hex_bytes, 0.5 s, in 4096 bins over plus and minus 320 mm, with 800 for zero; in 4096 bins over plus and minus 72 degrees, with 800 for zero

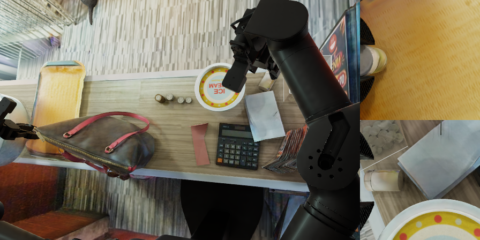R 53 737 247, 19 98 -8, -85 21 49, 56. L -934 766 78, -1 100 -1, 85 0 -53, 42. Camera 844, -30 95 13, 95 30 0

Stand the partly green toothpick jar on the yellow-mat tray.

8008008008008008007978028048357FE7FE805A99
